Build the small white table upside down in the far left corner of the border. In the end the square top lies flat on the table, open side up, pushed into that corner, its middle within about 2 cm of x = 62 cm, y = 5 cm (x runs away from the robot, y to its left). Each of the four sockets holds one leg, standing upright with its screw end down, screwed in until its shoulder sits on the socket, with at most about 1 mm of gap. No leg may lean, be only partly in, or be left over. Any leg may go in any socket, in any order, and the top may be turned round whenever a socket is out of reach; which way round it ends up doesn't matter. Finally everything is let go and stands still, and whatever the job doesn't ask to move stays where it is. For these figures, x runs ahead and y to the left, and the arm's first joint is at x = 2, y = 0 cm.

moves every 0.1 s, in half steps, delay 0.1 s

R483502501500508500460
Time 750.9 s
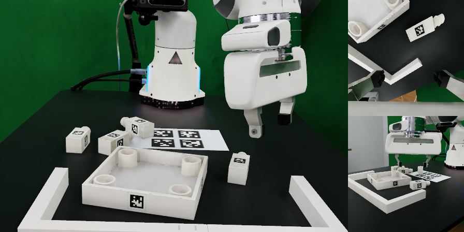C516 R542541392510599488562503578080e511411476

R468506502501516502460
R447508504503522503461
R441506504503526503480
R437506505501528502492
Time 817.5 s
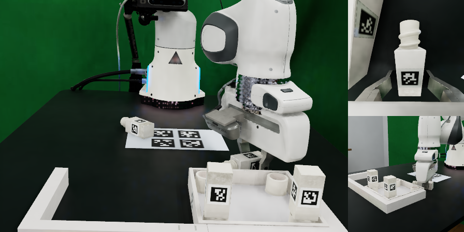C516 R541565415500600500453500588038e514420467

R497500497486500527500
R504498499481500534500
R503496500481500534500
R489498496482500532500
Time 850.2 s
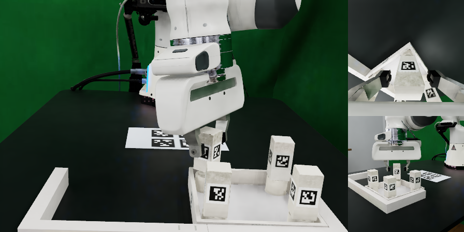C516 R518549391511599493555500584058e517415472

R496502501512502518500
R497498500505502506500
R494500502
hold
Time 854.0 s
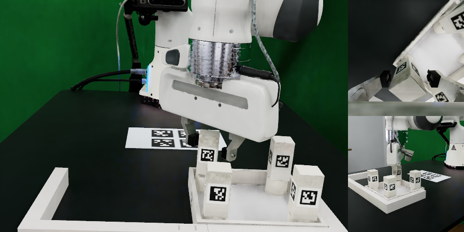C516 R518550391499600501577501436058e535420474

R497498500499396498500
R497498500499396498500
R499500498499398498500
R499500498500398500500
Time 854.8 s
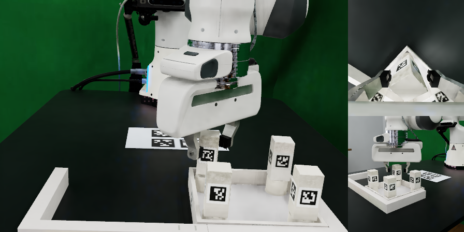C516 R519550391499600500562500578058e521417472

R499500498500396500500
R502500499500396500500
R497500497500398500500
R496498498500398497500
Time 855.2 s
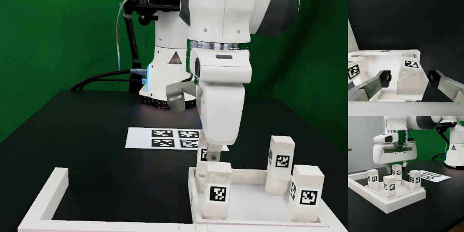C516 R519550391499600500487500599058e514416471

R497500500502398499500
R497498500500398500500
R499500498500398500500
R499500498502398499500
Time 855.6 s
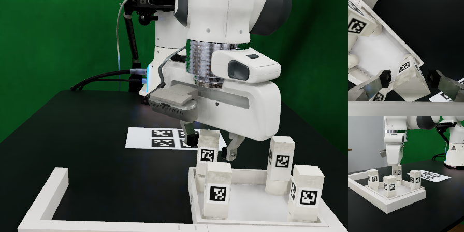C516 R519550391499600500420500561058e508416470

R496500498502424499500
R497500497500450500500
R500502497500474500500
hold
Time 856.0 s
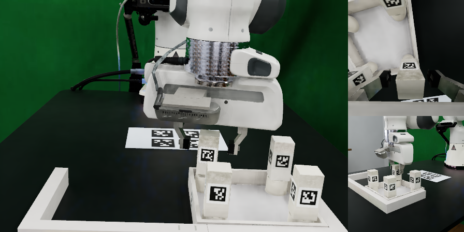C516 R518550391500600500401500514058e505416470

hold
hold
hold
R500502500500500500469
R500500500500502500468
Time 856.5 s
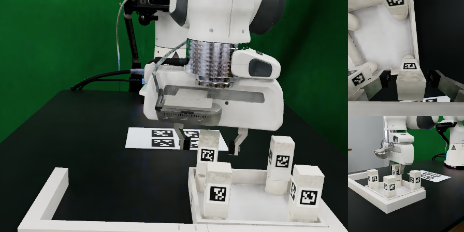C516 R518550391500600500401500513051e505416470

R498500501500500500482
hold
R501500502500520500500
R501500502500540500500
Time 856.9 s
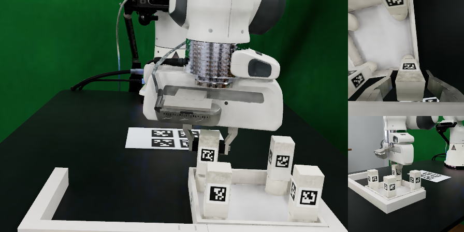C516 R518550391500600500401500516030e505416470

R503500500500570500500
R503500500500594500500
R503500500498600501500
R503500500498600501500
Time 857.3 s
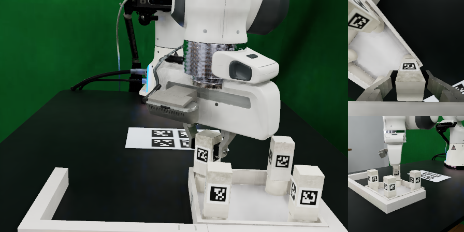C516 R518550391500600501426500568030e508416470

R504500502498600501500
R503500500500602500500
R503500500500602500500
R502502499498600501500
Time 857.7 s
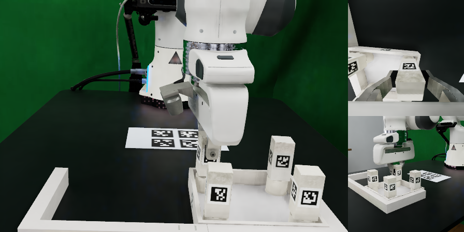C516 R518550391500600500496500600030e513416470

R502502499500600503500
R503502500500600503500
R502500499500600500500
R502502499500602500500e520504502
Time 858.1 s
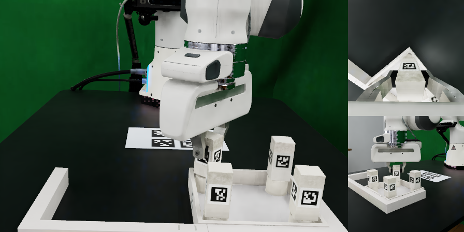C516 R518551391500600500567500574030e519417471

R502502499500602500500
R502502499501602502500
R502502499500600503500
R502502499500600503500
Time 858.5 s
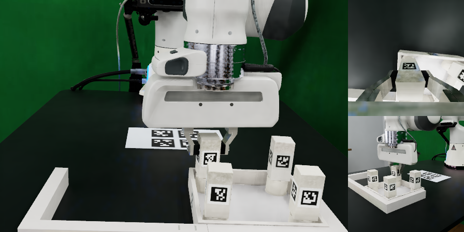C516 R518551391501600500600499506030e524418472

R502500499500602500500
R502500499500602500500
R502502499501600502500
R502502499501600502500
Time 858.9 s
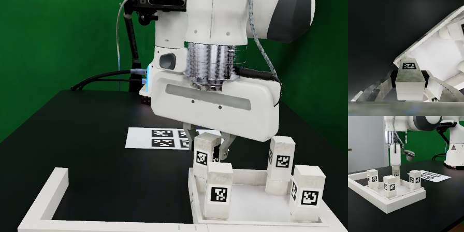C516 R518551391501600500575500434030e530419473

R502502499501600502500
R500502497501600502500
R500502497500576503500
R499502498498550501500e511506501
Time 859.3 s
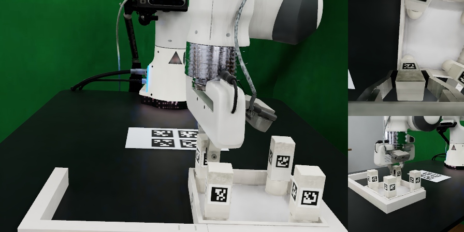C516 R518551391500600501511501401030e537422474

R499500498500524500529e499500498
R499500498500506500529
R499500498500500500517
hold
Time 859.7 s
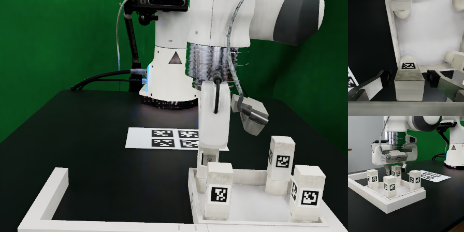C516 R518551390500600500495500400057e538422474

hold
hold
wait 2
R500476500500500500521
R500454500500500500521
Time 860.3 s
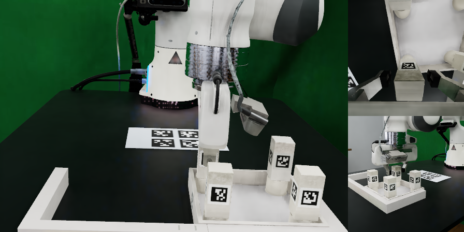C516 R518551390500600500495500400063e538421475

R501426504500502500510
R501416507
R501422507
R499432506
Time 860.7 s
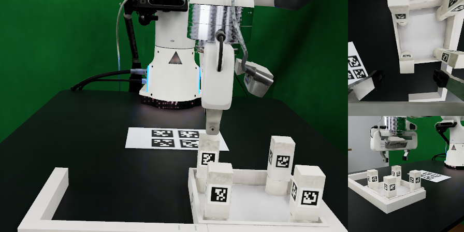C516 R518537390500600499494499400078e534414481

R498466504
R500490503
R500506503
hold
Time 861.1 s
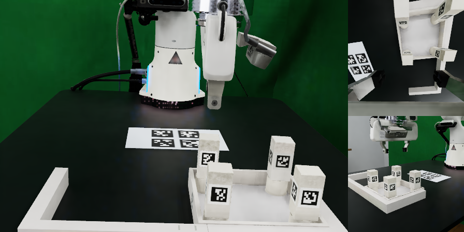C516 R518530390500600500494500400078e531410486

hold
hold
hold
hold
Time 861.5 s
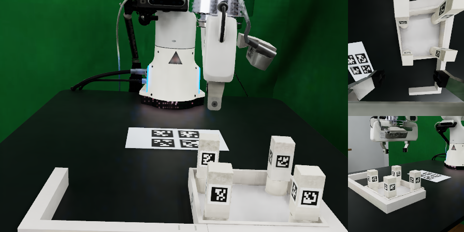C516 R518530390500600500494500400078e532411486

hold
hold
hold
hold
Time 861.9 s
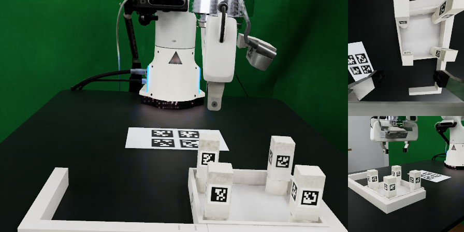C516 R518530390500600500494500400078e532411486

hold
hold
hold
hold
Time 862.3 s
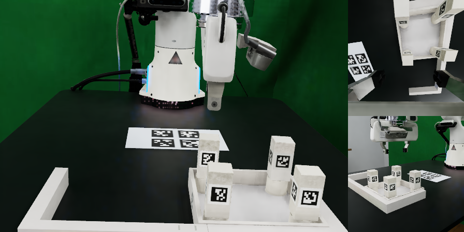C516 R518530390500600500494500400078e532411486

done
